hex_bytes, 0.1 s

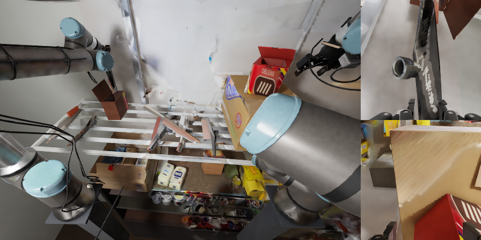R 538 265 610, 3 88 48, -100 2 3, 88. L -460 267 925, -12 55 82, -98 6 -18, 33. Camera 679, -1 65 76, 100 1 0

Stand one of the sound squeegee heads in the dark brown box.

80080080080080080000083980B8258117F57F8FFF
